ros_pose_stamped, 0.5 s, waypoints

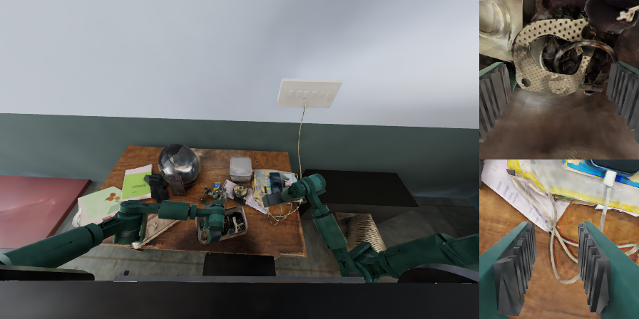R 372 -174 158, 26 6 -96, 21 -98 0, 28. L 257 159 54, -9 26 -96, -94 -33 0, 66. Base. Camera 61 -1 904, 61 0 -79, 1 -100 0
right_pose: {position: {x: 0.3724, y: -0.1740, z: 0.1579}, orientation: {x: -0.985, y: -0.106, z: -0.133, w: 0.014}}
right_gripper: {position: 0.0275}
left_pose: {position: {x: 0.2566, y: 0.1586, z: 0.0541}, orientation: {x: -0.808, y: 0.573, z: 0.112, w: 0.080}}
left_gripper: {position: 0.0660}
base: {forward: 0.0000, left: 0.0000, turn_left: 0.000}

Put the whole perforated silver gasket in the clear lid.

right_pose: {position: {x: 0.3725, y: -0.1741, z: 0.1579}, orientation: {x: -0.985, y: -0.106, z: -0.133, w: 0.013}}
right_gripper: {position: 0.0269}
left_pose: {position: {x: 0.2617, y: 0.1566, z: 0.0448}, orientation: {x: -0.805, y: 0.576, z: 0.113, w: 0.085}}
left_gripper: {position: 0.0666}
